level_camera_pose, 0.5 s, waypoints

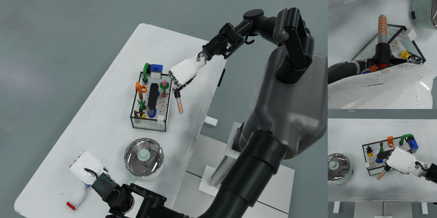R 56 806 566, -26 91 -31, -69 -40 -61, 25, tips -30 101 192, -31 160 204, -32 117 142, -51 122 141, -69 129 139. L -241 800 259, -9 90 42, -76 -34 56, 27, tips 12 99 199, 12 158 209, 20 115 147, 38 118 146, 56 125 146. Camera 1002, 0 86 51, 100 0 0
R514701391474591469431460439025t500500500i500500500m500500500r500500500l500500500 L440700315491590542424466556027t500500500i500500500m500500500r500500500l500500500

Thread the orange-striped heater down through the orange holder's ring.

R510696396466591478441461429000 L440700315491590542424466556032i500499500
